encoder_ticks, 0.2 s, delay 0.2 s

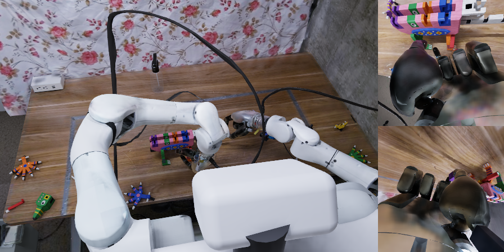R joints -51 -61 -26 -120 -17 -19 23, 521 -142 93, -1 50 -86, -100 0 1, 13, tips 4 -160 235, 4 -181 237, 9 -149 145, 31 -152 139, 49 -153 126. L joints -32 14 109 -98 46 -60 -57, 447 60 103, 72 56 -41, -9 -51 -85, 20, tips -31 156 224, -30 186 222, -17 158 128, 3 162 122, 21 171 111. Camera -174 120 1060, 61 -9 -78, -15 -99 0
1472,1354,1747,685,1860,1832,2305,13,4,-160,235,4,-181,237,9,-149,145,31,-152,139,49,-153,126,1685,2208,3293,934,2573,1365,1401,20,-31,156,224,-30,186,222,-17,158,128,3,162,122,21,171,111

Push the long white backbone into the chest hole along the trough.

1483,1371,1730,675,1844,1812,2312,0,4,-160,235,4,-181,237,9,-149,145,31,-152,139,49,-153,126,1685,2208,3293,934,2573,1365,1401,22,-31,156,224,-30,186,222,-17,158,128,3,162,122,21,171,111
